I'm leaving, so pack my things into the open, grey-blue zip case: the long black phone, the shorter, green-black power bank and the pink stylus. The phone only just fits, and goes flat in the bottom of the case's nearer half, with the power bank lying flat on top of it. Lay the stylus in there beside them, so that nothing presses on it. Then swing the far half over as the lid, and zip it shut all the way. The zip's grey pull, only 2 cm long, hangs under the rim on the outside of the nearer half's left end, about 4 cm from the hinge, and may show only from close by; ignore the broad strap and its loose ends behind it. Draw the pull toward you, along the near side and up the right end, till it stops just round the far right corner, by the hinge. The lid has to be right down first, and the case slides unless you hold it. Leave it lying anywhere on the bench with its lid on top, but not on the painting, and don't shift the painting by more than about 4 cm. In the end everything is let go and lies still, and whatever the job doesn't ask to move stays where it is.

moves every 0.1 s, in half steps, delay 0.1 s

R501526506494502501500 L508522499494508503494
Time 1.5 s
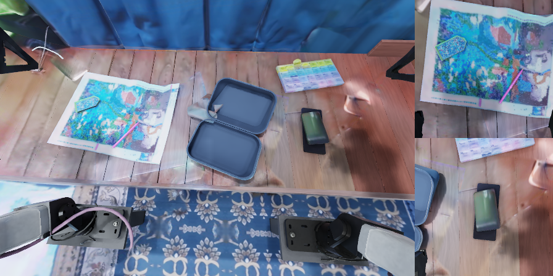C568 R586559300499589545600503494090 L411558311506588546600496495090

R500552512488502500500 L518546497488514504494
R501576518482504501500 L524568496485520507485
R502584524480506501500 L526574498483524509488
R503584528480508501500 L525572502486526511494
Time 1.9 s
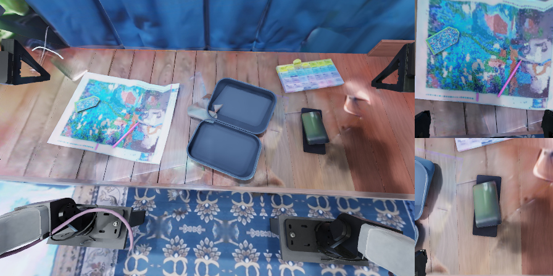C568 R586567300499593538600504494090 L414565310508592539599496489076

R503582528482508501500 L523570504487526510489
R503584528482508501500 L523574506486526511489
R503584528482508501500 L523574504485526509494
R503586528482508501500 L523574506485526509489
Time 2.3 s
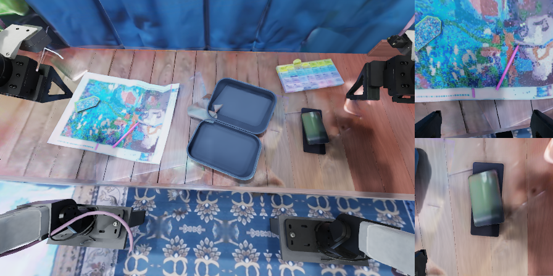C568 R586581303498597526599504491090 L419576309509595529597498477063

R502586526482508499500 L523574502485526509489
R502586524480508499500 L525574502486528511493
R502586524480506499500 L527576502486528511488
R502588524478508502500 L527578502485528509489
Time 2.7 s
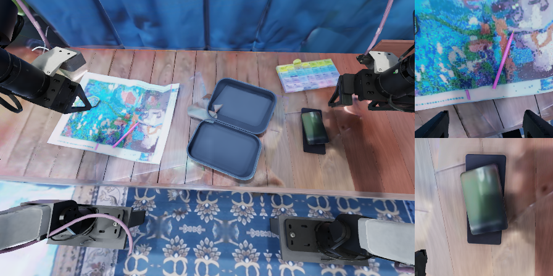C568 R586595307498599514599504488090 L423588308509598519593498464050

R501586520478508502500 L524576500485526509494
R498570514482506501500 L522572498485526509489
R498548511488504500500 L520564499487524508489
R497530509492504499500 L516556499489520508494
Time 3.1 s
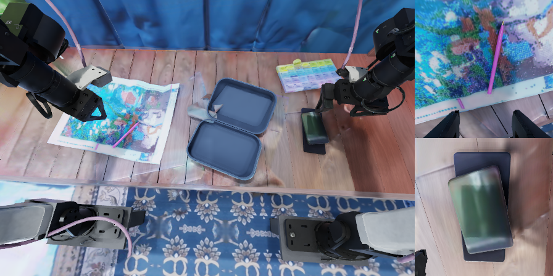C568 R586608310497600504599503485090 L427600307508599509588498452034

R499522504494504499500 L512548498489518506500
R498520502492502499500 L510540496491514506500
R498514500494502499500 L509534492490512504494
R498508498 L507530491492512503494
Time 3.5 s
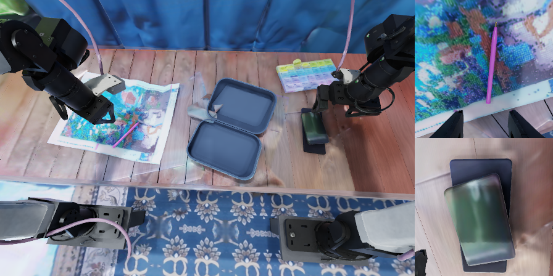C568 R586612312498600502599503484090 L430606308506600505584498446030

L506528489492510503500
L504528489490510504500
R497500496 L506528489490510504500
R497500496 L504528487490508504500
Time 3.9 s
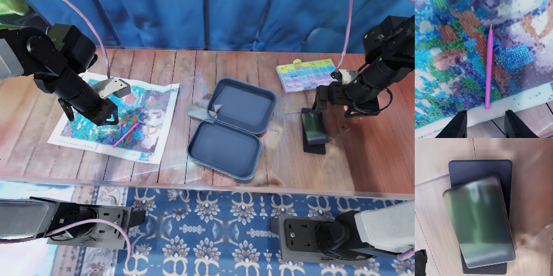C568 R586612312498600502599502483090 L431609308505600503582497443026

L502520488492506503500
L500514488492506503500
L500512488494504503500
L500510488494504503500
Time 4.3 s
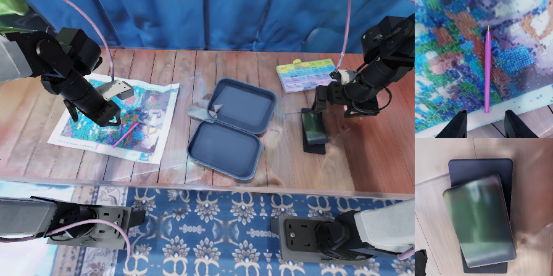C568 R586612312498600501599502483090 L431611308504600501581497441026

L500510486494504503500
L498510486492504503500
L498508486494502501500
L498506490
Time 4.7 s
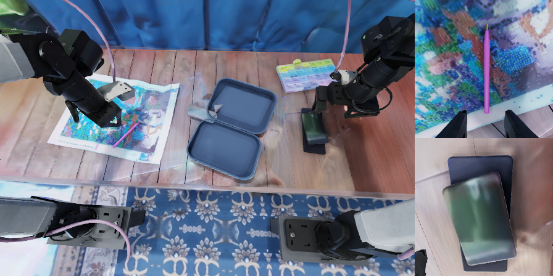C568 R586612311498600500599502483090 L431612308504600501580497440026

L499502494
hold
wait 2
R496530503 L498528498
R492558503 L497558496
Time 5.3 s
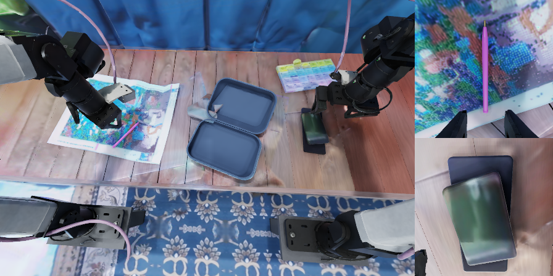C568 R586612311498600500599502483090 L431613307503600499580497440026

R490586504 L497584496
R490598502 L499592504
R493576507504500499500 L501570516506500499500
R498560512508500499500 L502554524510500498500
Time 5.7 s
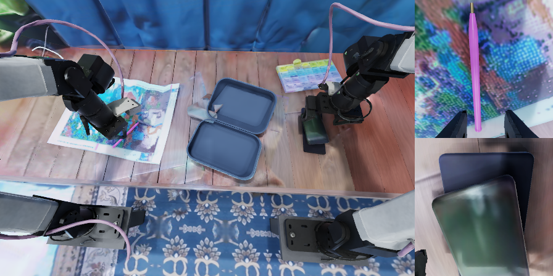C568 R584624310497600497599502484090 L430625303503600494580495440026

R500550512508500499500 L503544528512500498500
R501536508506500499500 L502532522510500498500
R500524502 L500518514506500499500
R500512500504500499465 L500510510504500499475
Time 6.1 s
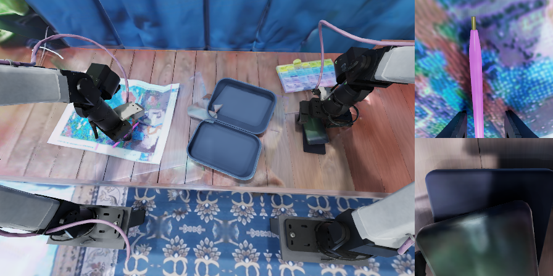C568 R584631312498600499599502484090 L431631304503600497579496439026

R500508498502500500465 L500512510504500499475
R499508494500500500482 L503510506502500498490
R499508492500500500488 L502510502
R498490490498500500488 L502510502
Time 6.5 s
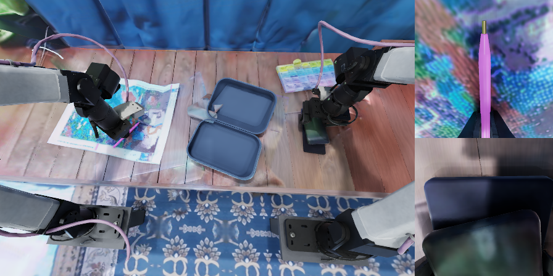C568 R584631313498600500599502484069 L430631305502600498579497439006

R498472490498500500488 L502510502
R499458492 L502488502
R499444492 L502464502
R500444498 L502458502
R501450506 L503452506
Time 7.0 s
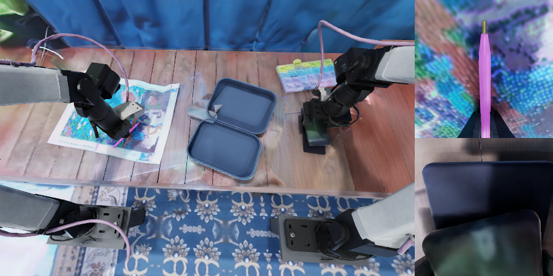C568 R584629311498600497599502484069 L430631305502600498579497439006

R501462508506500499490 L503450508
R501468506 L503448508506498497496
R501470508 L503448508506498497496
R501470508 L503450508
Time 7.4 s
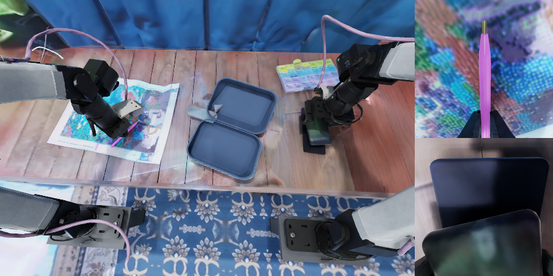C568 R584628311498600497599502484069 L430628305502600497579497439006

R502472510506500499490 L503454508
R501480508 L503460508
R500492502 L503466506
L503468508506498497496
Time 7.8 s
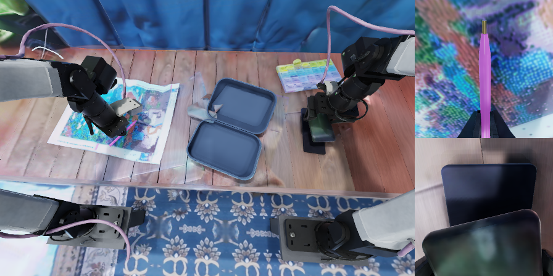C568 R584624312498600500599502484069 L430626305502600497579496439006

L504468510506498497496
L504468510506498497496
L504472510506498497496
L501482504
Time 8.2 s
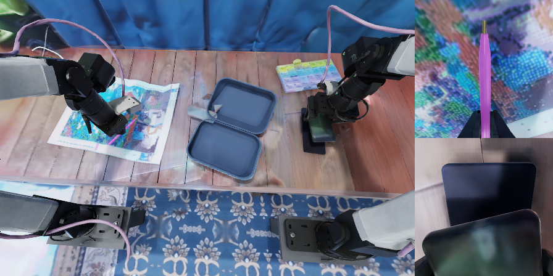C568 R584624312498600500599502484069 L431624306503600498579497439006

L500494498
hold
hold
hold
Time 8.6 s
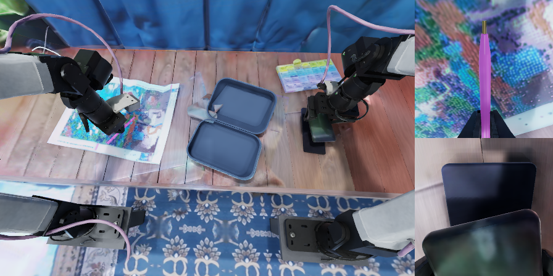C568 R584624312498600500599502484069 L431622305503600499579497439006

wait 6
R478504491500506500490 L502496502500514502496
R454504481500512500490 L507490503502530500496
R431502473500518500490 L508486501500540500496
R420496473502524500490 L510484496500548502496
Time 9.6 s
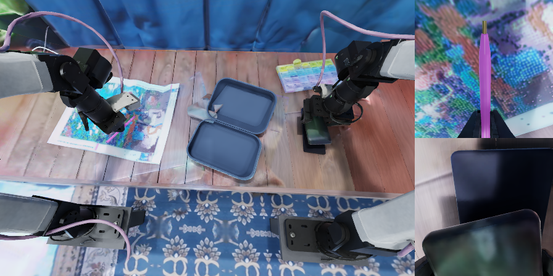C568 R580625309498600498598501483069 L431621306503600499576497436006

R438496482504526499490 L509486494498542502496
R438498482504528501490 L511486492498544502496
R436502480504530501490 L511484492498548502496
R444502483504526501490 L509486492498542502496
